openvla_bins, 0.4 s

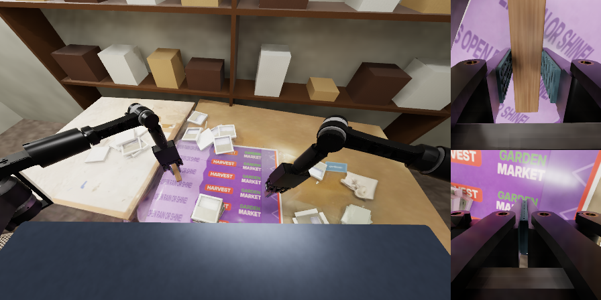R 179 184 647, -24 59 77, 97 14 19, 0. L -263 110 810, 0 62 79, 90 -35 27, 27. Base. Camera 773, 0 -61 -79

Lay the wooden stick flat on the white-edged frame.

128 128 128 128 128 128 0 154 140 100 128 127 127 0 128 128 128
